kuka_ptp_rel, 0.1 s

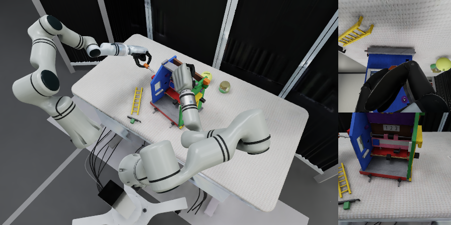R joints 60 -71 8 -122 -65 75 -96, 431 -58 299, 68 6 -73, 34 86 38, 35, tips -17 95 113, -33 124 135, -29 87 77, -41 86 60, -60 81 54. L joints -51 -65 -9 -75 75 23 -30, 504 253 130, -13 -72 -68, 99 -15 -3, 18, tips 16 96 109, 41 111 136, 36 84 80, 48 85 63, 64 81 53. Camera -136 -338 976, 46 31 -83, 57 -82 0

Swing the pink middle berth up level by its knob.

R: PTP_REL {A1 0.07, A2 -3.63, A3 -1.28, A4 1.82, A5 -1.41, A6 1.03, A7 -3.46}
R: GRIP(41.8)
L: PTP_REL {A1 -0.24, A2 -0.32, A3 -0.04, A4 -1.30, A5 -4.14, A6 0.40, A7 5.46}
L: GRIP(0.0)
